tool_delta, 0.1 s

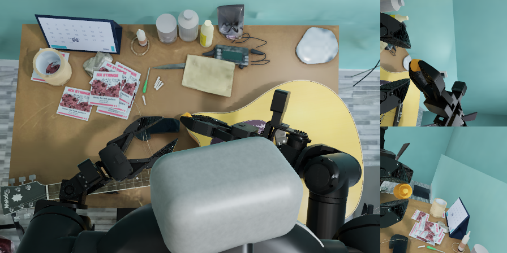R -6 1023 186, -89 28 37, 39 88 27, 28. L -52 1022 161, 83 4 56, 55 2 -83, 55. Camera 1308, 0 99 16, 100 0 0

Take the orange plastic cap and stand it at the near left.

R500500500500500500493 L501502521501500500489
